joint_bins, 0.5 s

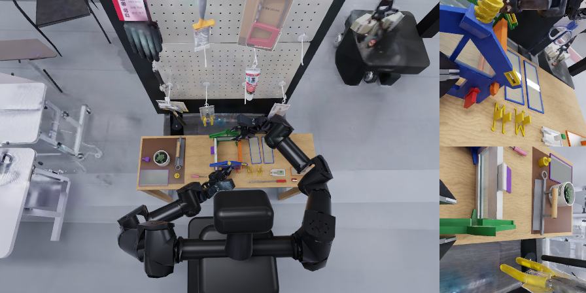R joints -49 -25 59 -66 -14 16 61, 518 -36 178, -2 71 -71, 100 2 -1, 37. L joints -11 41 -65 -119 0 34 9, 341 -2 136, 64 -57 -52, -77 -41 -49, 1. Camera 63 48 1354, 32 -1 -95, -3 -100 0

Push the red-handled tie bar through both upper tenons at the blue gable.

128 128 128 129 128 128 128 91 128 128 128 128 128 128 128 3
